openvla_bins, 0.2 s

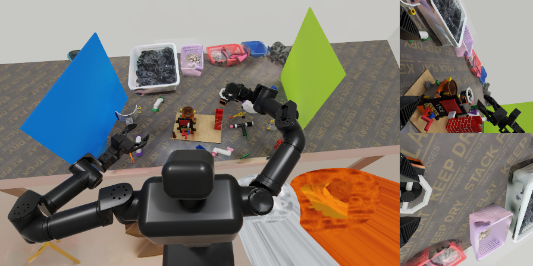R 169 -253 1340, -44 -26 86, 32 -94 -12, 48. L -290 -14 1130, 56 -59 59, 77 64 -9, 77. Camera 1178, -1 -49 -87

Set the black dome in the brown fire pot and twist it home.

146 138 139 139 138 132 126 128 128 128 128 128 128 208
